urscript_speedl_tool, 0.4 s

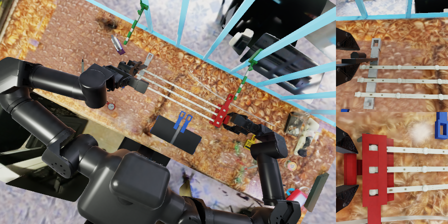R 357 981 -67, -31 94 16, 45 0 89, 56. L -160 839 209, 20 91 38, -42 43 -80, 23. Camera 996, 0 100 -2, 100 0 0

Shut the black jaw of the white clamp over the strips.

speedl(in_tool([0.000, 0.000, 0.000, 0.00, 0.00, 0.00]), a=5) # right
rq_move(219) # right
speedl(in_tool([0.001, 0.051, 0.010, 0.34, 0.00, 0.00]), a=5) # left
rq_move(185) # left
